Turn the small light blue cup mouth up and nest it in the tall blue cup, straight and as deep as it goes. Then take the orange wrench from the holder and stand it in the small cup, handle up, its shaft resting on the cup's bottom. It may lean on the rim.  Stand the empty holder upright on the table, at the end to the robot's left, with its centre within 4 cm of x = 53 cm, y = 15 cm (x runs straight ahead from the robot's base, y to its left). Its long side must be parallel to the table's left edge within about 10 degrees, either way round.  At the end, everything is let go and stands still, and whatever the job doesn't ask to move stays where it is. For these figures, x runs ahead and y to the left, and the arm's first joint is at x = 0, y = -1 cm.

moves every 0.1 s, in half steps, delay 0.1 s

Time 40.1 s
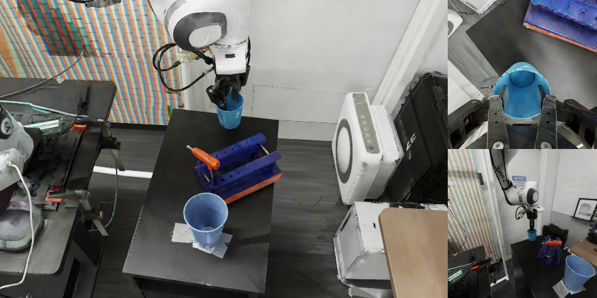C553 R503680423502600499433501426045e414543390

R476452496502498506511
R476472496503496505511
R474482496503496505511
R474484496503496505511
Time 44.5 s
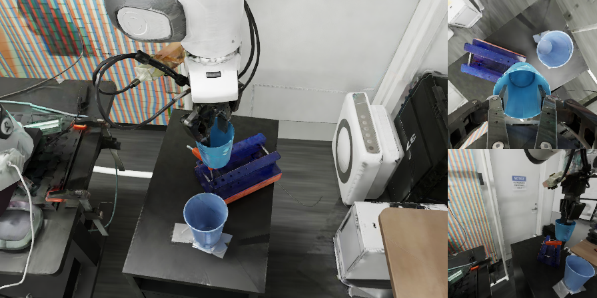C553 R495639360500600500434500425045e386527381

R484482432500500500511
R485490429500500500511
R489498426502500499511
R491504426502500499511
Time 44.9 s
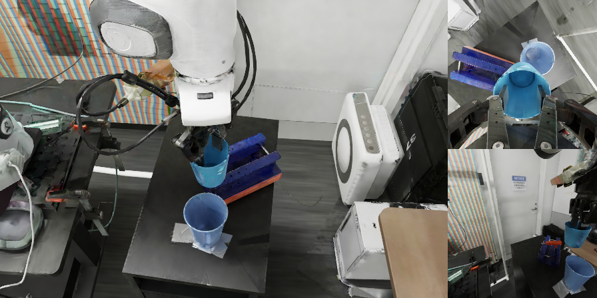C553 R492637348500600500434499425045e385527379

R494534438502500499511
R500562452500500500511
R507562473500500500511
R511578487499500498511
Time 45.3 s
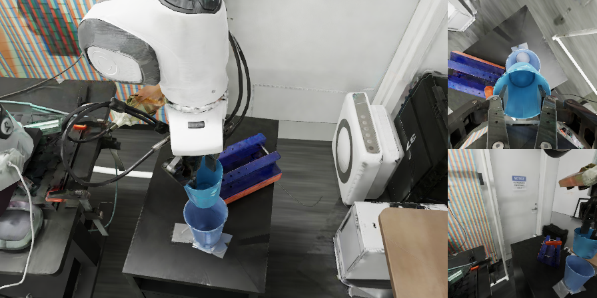C553 R490641339499600500433499425045e386528377

R511588493499500498511
R507574494499500496511
R503580495497500497511
R503586495497498497511
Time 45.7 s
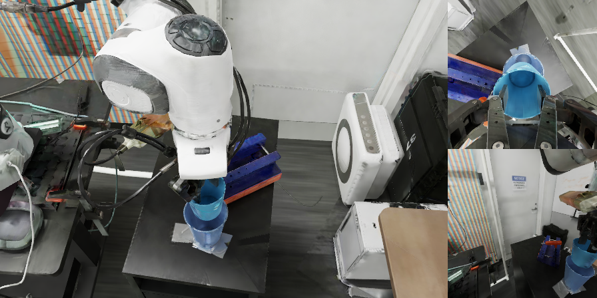C553 R491652339498600501433500426045e392531374

R501572496497498497511
R501574496497498497511
R501574496495498497511
R501556496495498497511
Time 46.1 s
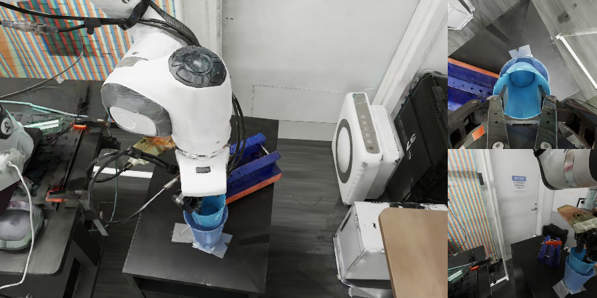C553 R491663339499600502433501426045e397533371

R497554497496498499511
R497550497496498499511
R497546495495498497511
R497544497495498497511
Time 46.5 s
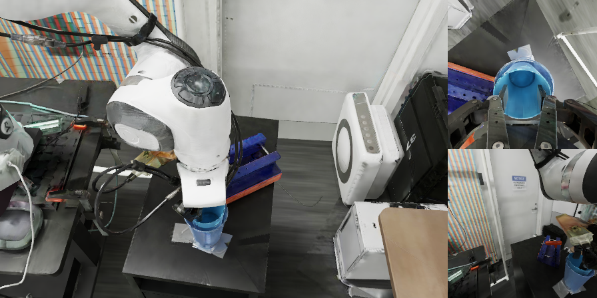C553 R490671339499600503433501426045e401536369

R497538497495498497511
R499532498495498497511
R499526498495498497511
R500524500495498497511
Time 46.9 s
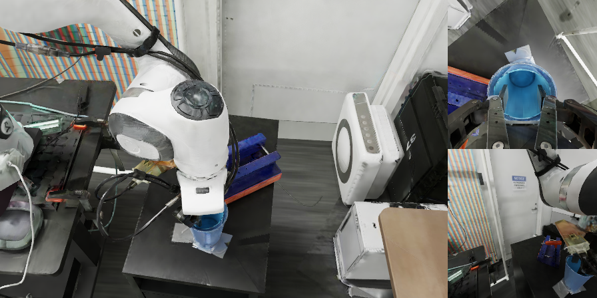C553 R490676338499600503433501426045e403537368

R500524500495498497511
R501528502495498497511
R501526502496498499511
R499524502496498499511
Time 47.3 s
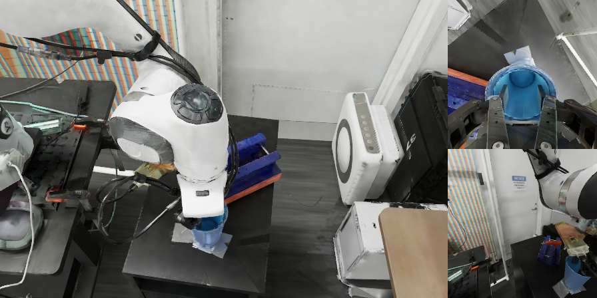C553 R490678338499600502433501426045e404538368

R499520502496498499511
R499516502496500499511
R499516502496500499511
R499514502496500499511
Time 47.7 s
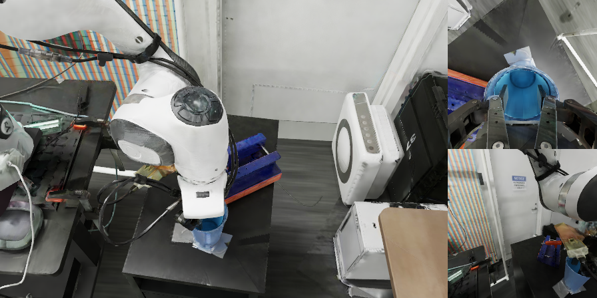C553 R490679338499600502434501425045e404539368

R499514502496500499511
R499510502498502499511
R499508502498502499511
R499508502498502499510
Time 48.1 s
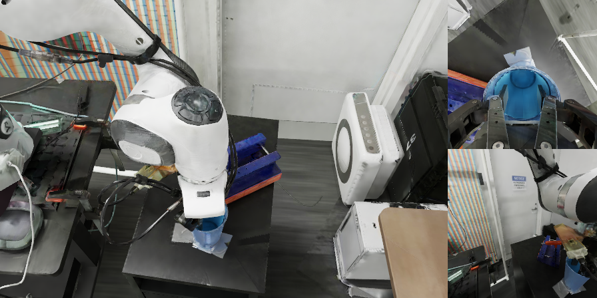C553 R490679338499600501435500424045e405539368

R499508502498502499510
R499508502498502499510
R499508502498502499510
R499508502498502501510
R499508502498502501510
R499508502498502501510
R499508502498504501510
R499508502500504500510
R499508502500504500510
R499508502500502500510
R499508502500502500496
R499508502
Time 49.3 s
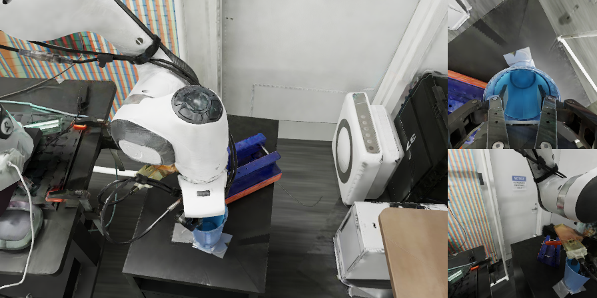C553 R490679338499600500435500424045e405539368

R499508502
R499506502
hold
hold
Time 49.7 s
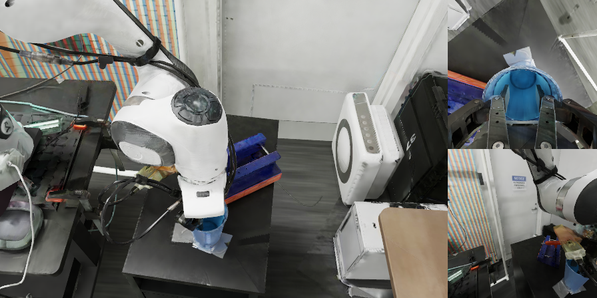C553 R490680338500600500434500425041e405539368

hold
hold
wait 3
R498478501500500500489
R498456501500500500489
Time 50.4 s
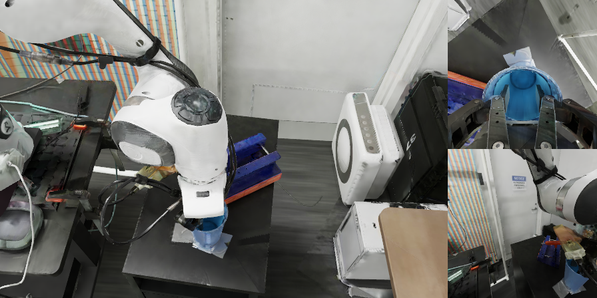C553 R490680338500600500434500425040e405539368

R498426501500500500491
R498394501
R497360511500500500510
R495338522500500500510
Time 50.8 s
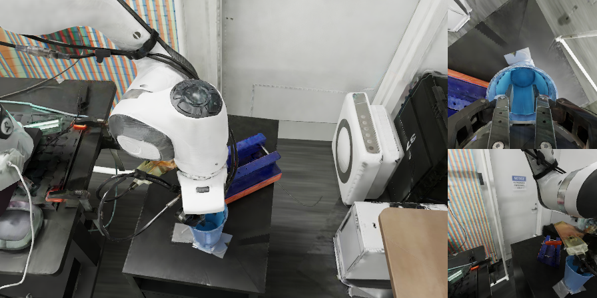C553 R490675338500600500434500425031e402537369

R497360565502500499515
R497392604502500501507
R496440632504500501510
R491476645
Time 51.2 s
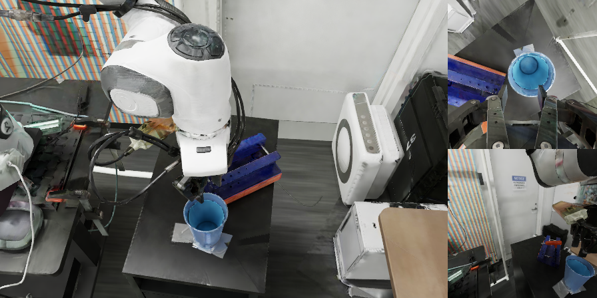C553 R492658346500600498434499425047e394531375

R487494623504502501506
R487496599
R490490556
R494482524
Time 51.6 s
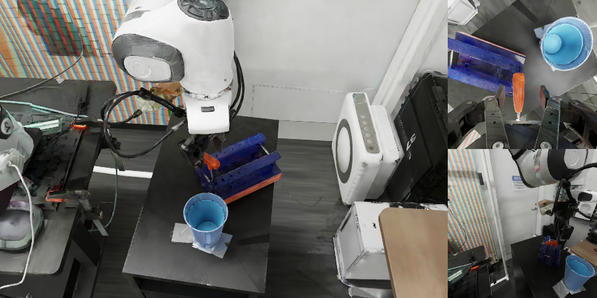C553 R491659364499600499434499425053e392530380

R495478505
R498476499
R498476499
R498478499
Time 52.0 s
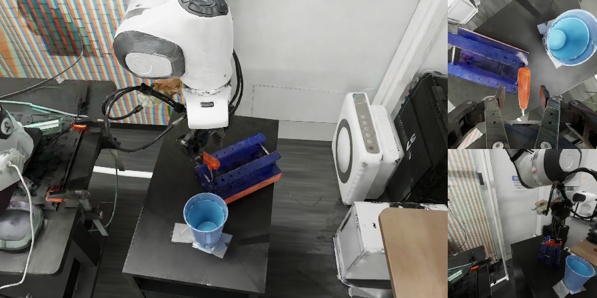C553 R491659366499600499434499425053e392530380

R496480499
R496486499
R496492501
hold
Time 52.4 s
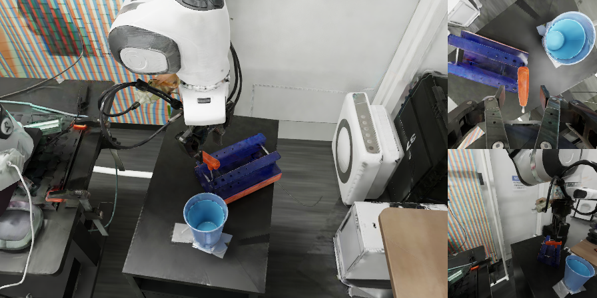C553 R491656366500600500433500426053e390529381

R499502502
R501504502
hold
hold
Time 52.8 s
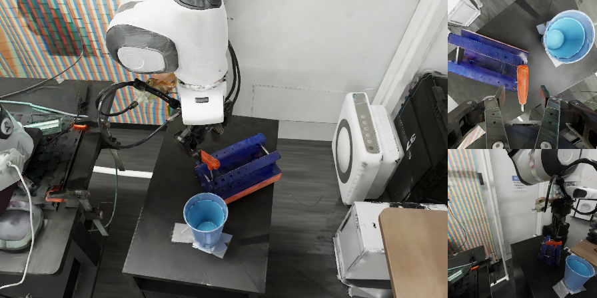C553 R490656366500600500433500426053e389528381

hold
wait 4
R502516499
R502530499
R502544499
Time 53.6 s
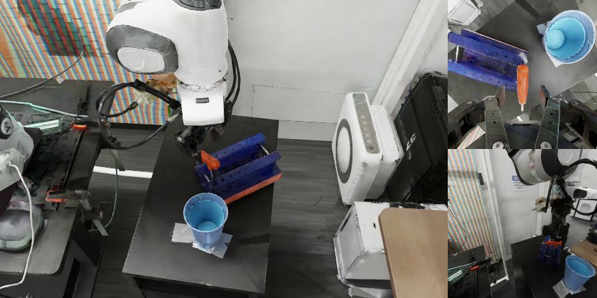C553 R490657366500600500433500425053e390529381

R506554498
R506554498
R505552497
R505536495
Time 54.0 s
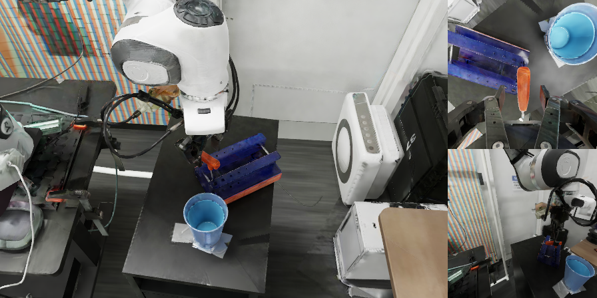C553 R490663367499600501434501425053e393530380

R504520493
R504508493
R504500491
R504500491
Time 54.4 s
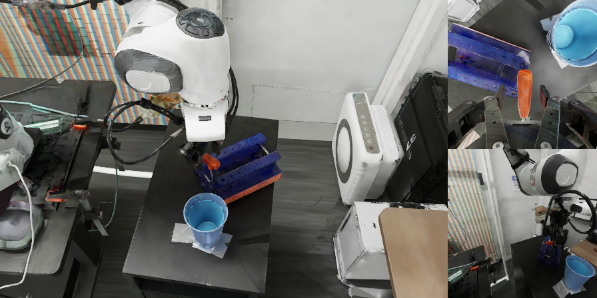C553 R490666367499600502433501425053e396531379

R504500491
R502500491496500499460
R500500494496500499460
R499502496498500501460
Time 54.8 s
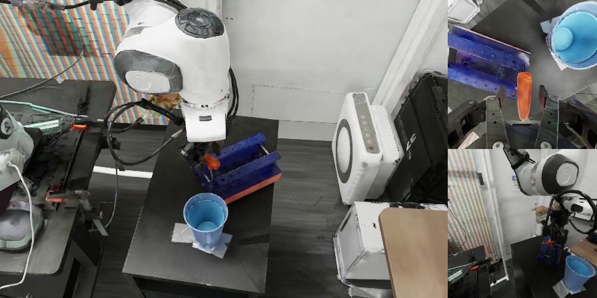C553 R491666366500600501434501425045e396531379

R498502501498502501461
R499502502498502501471
R499502504498502501481
R499502504500502500482
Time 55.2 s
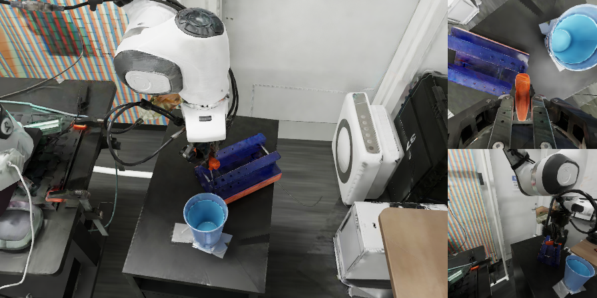C553 R491666366500600500434500425019e396531379

R499500502500500500482
R499500502500500500482
hold
hold
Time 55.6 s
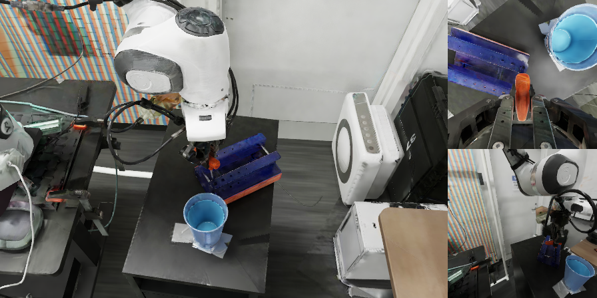C553 R491666366500600500434500425019e396531379

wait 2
R497474503
R493448506
R492416508
R490388509
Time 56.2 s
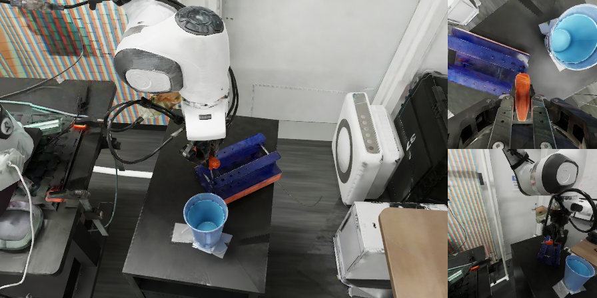C553 R491665366500600500434500425019e394531379

R488370509
R487364512
R487362512
R487364514
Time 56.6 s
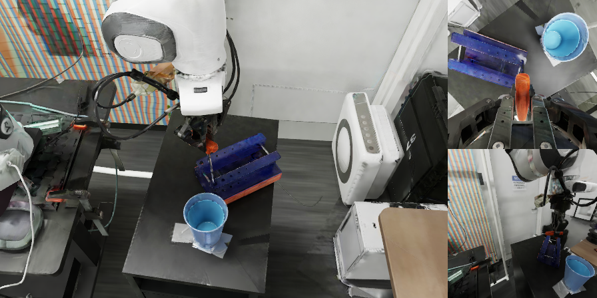C553 R490650367501600498434499425019e386527382

R490400511
R494434508505500503490
R498466507507498502490
R500484506507498504490
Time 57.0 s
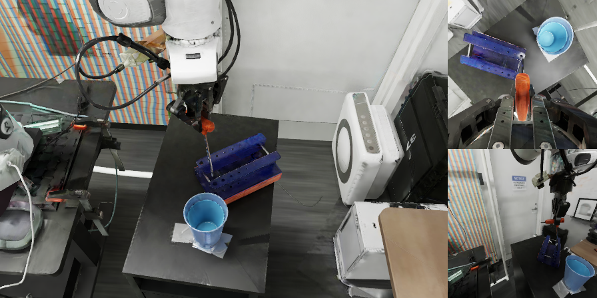C553 R488637368501600497433499426019e378525385

R502488506507498504490
R501488504505498503490
R505486503505496503490
R506490500
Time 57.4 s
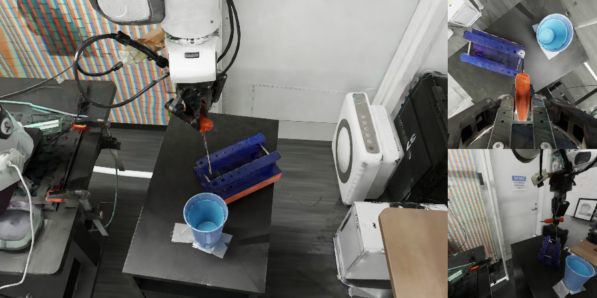C553 R488636368500600499433499426019e378525385

R504494499
R504498499
R502504499
R502504499
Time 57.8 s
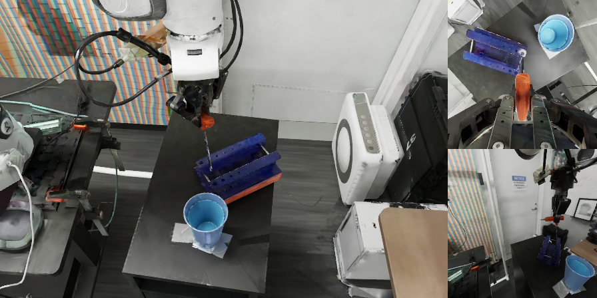C553 R488635368500600500434500425019e378525385

R502504499
hold
hold
hold
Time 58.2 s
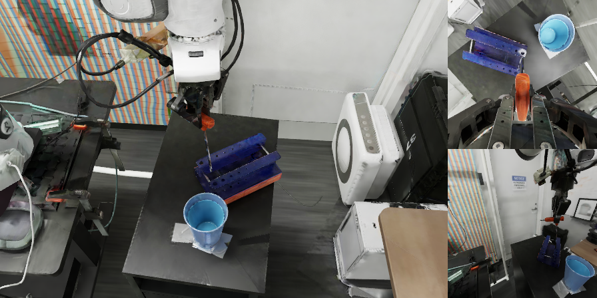C553 R488635368499600500434500425019e378525385

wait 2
R493486489498494494490
R489472480497486490490
R479454460494472485490
R469440446492464479490
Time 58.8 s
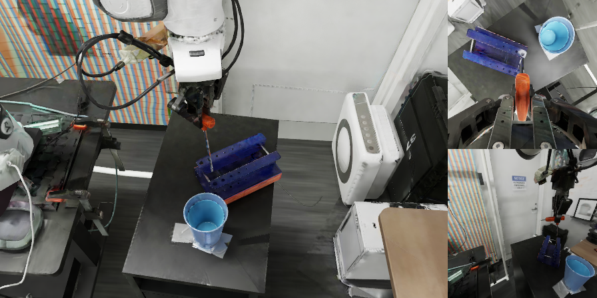C553 R489634367500600500437500422019e377525385

R460444428491458475490
R452456420493456473490
R450478412493456473490
R452496411493456473490
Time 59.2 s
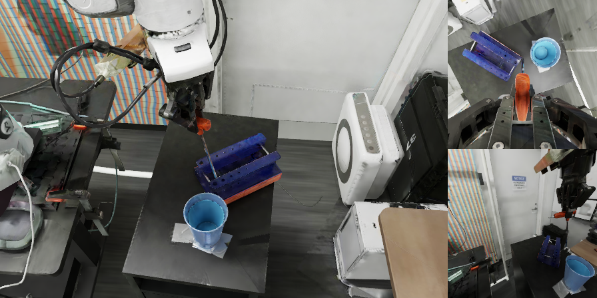C553 R486626356510599498455503411019e369523385

R459504432494466477490
R461524440492464477490
R463536446491460475490
R462560458491456475490
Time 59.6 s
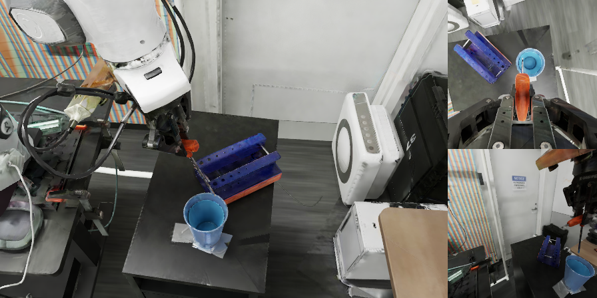C553 R482627344520598499473504404019e364523384

R461576469491456475490
R468568488494466479490
R472574497492466479490
R479578497492466479490
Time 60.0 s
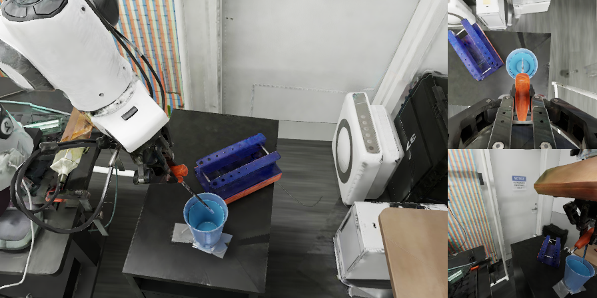C553 R477637337530595501493504400019e363523382

R485564500493472483490
R487564497493480487490
R491564498494486491490
R496564499494492493490
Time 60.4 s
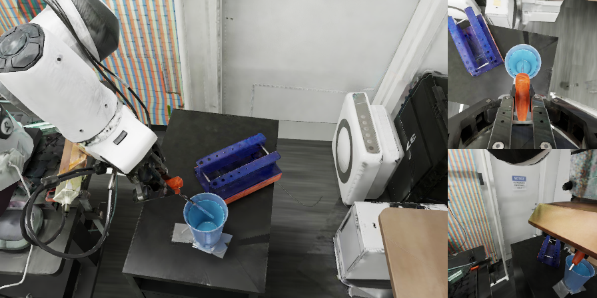C553 R475646337536593505506503400019e366523380

R496562499495496495490
R497556497493498498490
R497540497493498498490
R497530495493500498490
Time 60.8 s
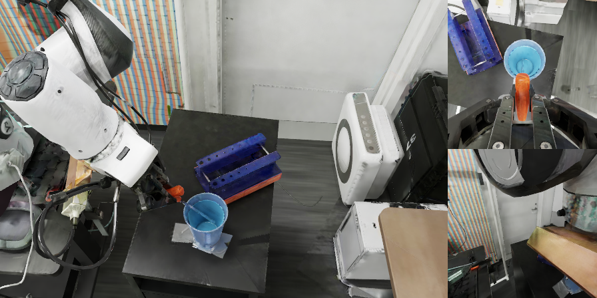C553 R475655338538592506509503400019e372524379

R498524494495500497490
R500520492
R502516491
R504516491494500500490
